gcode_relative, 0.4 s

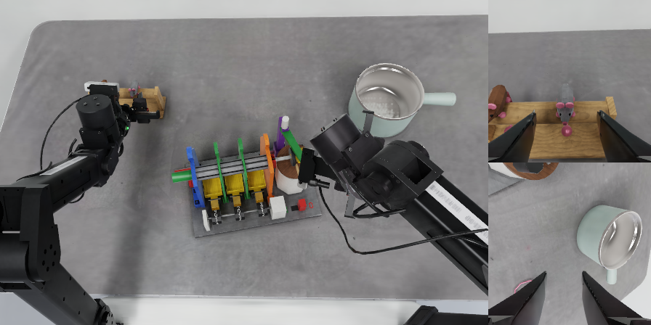R 293 -175 231, 53 -17 -83, 81 -16 56, 27. L 502 299 117, 90 0 -44, -1 -100 -1, 47. Camera -1 2 866, 41 4 -91, 2 -100 -3

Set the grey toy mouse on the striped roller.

T1 G91 G1 X-6.2 Y-30.7 Z-3.6 A11.3 B0.3 C-12.0 S27.1
T2 G91 G1 X0.0 Y0.0 Z0.0 A0.0 B0.0 C0.0 S46.6
